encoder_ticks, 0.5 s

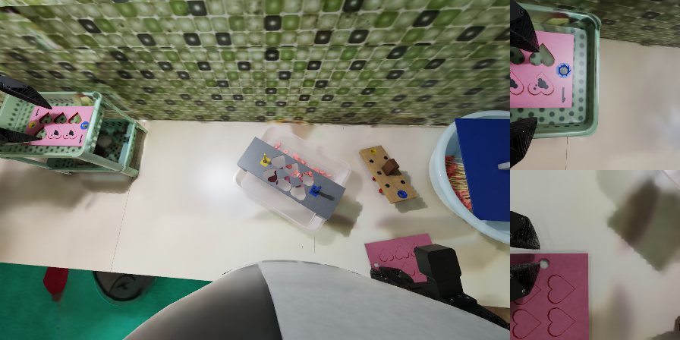R joints 79 -41 -12 -155 -52 52 -32, 34 -253 28, 20 5 -98, 22 -98 0, 15. L joints 24 80 29 -72 13 -20 -94, 337 572 233, 2 -36 -93, -100 -2 -2, 75. Camera 144 44 607, 26 8 -96, 6 -100 -6
2942,1587,1907,282,1454,2643,1684,15,2326,2961,2380,1231,2191,1821,982,75

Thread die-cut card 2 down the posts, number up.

2920,1567,1924,298,1435,2633,1663,15,2326,2961,2380,1231,2191,1821,982,74
